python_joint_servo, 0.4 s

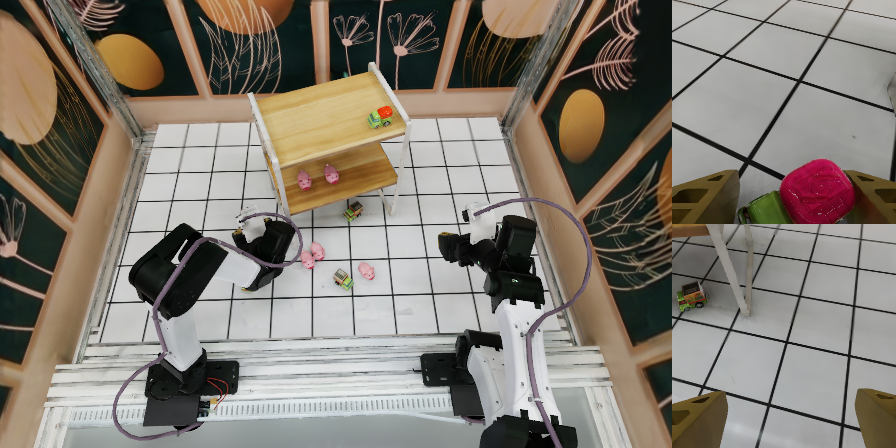R joints -11 39 32 -29 -22 -16, 257 -296 175, 80 21 -57, 25 -97 0, 65. L joints -37 107 36 27 -52 -38, 366 195 41, 83 37 -42, 42 -91 2, 51. Camera -178 -9 967, 51 -2 -86, -3 -100 0
right.servo_j([-0.186, 0.686, 0.551, -0.513, -0.387, -0.280])
right.gripper.move(0.065)
left.servo_j([-0.639, 1.861, 0.621, 0.472, -0.915, -0.670])
left.gripper.move(0.051)

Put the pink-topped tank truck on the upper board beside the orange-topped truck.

left.servo_j([-0.852, 1.361, 0.578, 0.014, -0.949, -0.673])
left.gripper.move(0.045)
